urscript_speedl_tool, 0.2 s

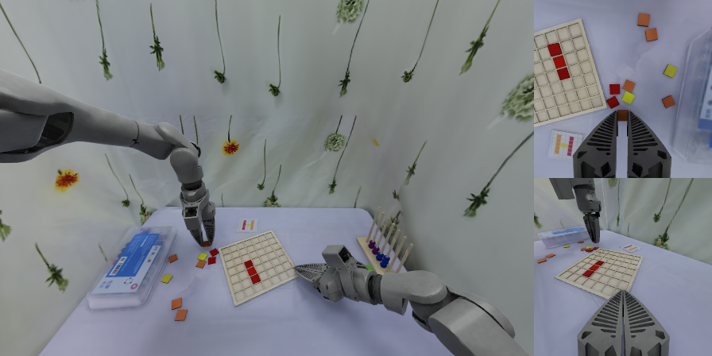R 94 569 392, -60 57 57, 69 -1 73, 0. L -225 554 497, 1 100 -1, -99 0 -16, 22. Base. Camera 590, 0 50 86, 100 1 0

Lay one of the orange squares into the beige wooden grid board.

speedl(in_tool([-0.015, 0.000, 0.003, 0.00, -0.04, 0.03]), a=5) # right
rq_move(255) # right
speedl(in_tool([0.097, -0.178, -0.018, -0.03, -0.02, -0.23]), a=5) # left
rq_move(214) # left
set_base([0.000, 0.000, 0.00])
